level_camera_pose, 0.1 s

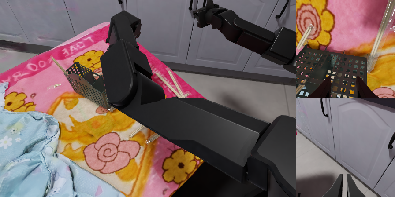R 205 586 862, -50 36 79, 84 0 54, 5. L -113 608 588, -30 95 -9, 84 22 -50, 30. Camera 739, 0 82 57, 100 0 0
R551646466450536579584500554005 L472652397470595491584522450030

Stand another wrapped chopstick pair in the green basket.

L478654397478597495591518463031
